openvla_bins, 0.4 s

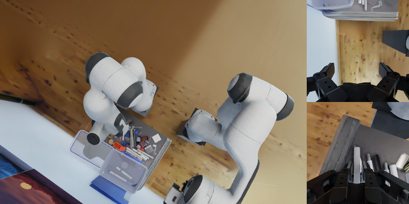R -274 125 1219, 7 -18 98, 97 22 -3, 19. L 128 445 882, -2 20 98, 52 -83 18, 85. Camera 1259, 0 -16 -99

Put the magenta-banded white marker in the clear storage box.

128 127 128 128 128 128 50 128 128 128 128 128 128 255
